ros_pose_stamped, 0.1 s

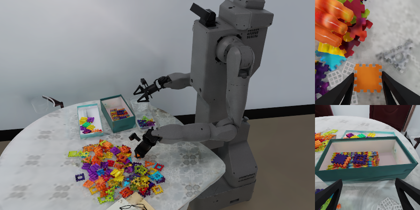R 449 -246 141, 93 -2 -37, -2 -100 0, 89. L 569 170 22, 28 -37 -89, -78 -63 1, 47. Camera 942 1492 1309, -29 -77 -56, -94 35 0
right_pose: {position: {x: 0.4493, y: -0.2462, z: 0.1410}, orientation: {x: 0.829, y: -0.007, z: 0.559, w: 0.005}}
right_gripper: {position: 0.0892}
left_pose: {position: {x: 0.5687, y: 0.1705, z: 0.0215}, orientation: {x: 0.877, y: -0.418, z: 0.213, w: 0.109}}
left_gripper: {position: 0.0469}

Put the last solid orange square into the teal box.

left_pose: {position: {x: 0.5705, y: 0.1749, z: 0.0395}, orientation: {x: 0.878, y: -0.417, z: 0.215, w: 0.100}}
left_gripper: {position: 0.0361}
